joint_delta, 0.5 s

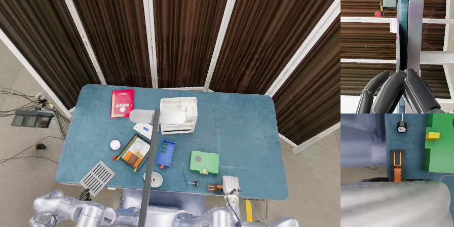R joints -4 -67 -2 -132 -68 76 -56, 201 -324 106, 1 30 -95, 100 -2 0, 30, tips -14 97 114, -32 118 142, -31 74 86, -43 74 67, -58 71 57. L joints -12 -92 59 -48 85 75 -184, 137 432 2, 99 -12 0, -1 -1 -100, 23, tips 19 97 115, 44 113 141, 34 77 77, 47 83 63, 62 81 51. Camera 10 -39 1320, 45 3 -89, 8 -100 1

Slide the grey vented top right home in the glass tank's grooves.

R500500500500500500500504t500500500i500499500 L481504494480492492508477t497502493i498491496
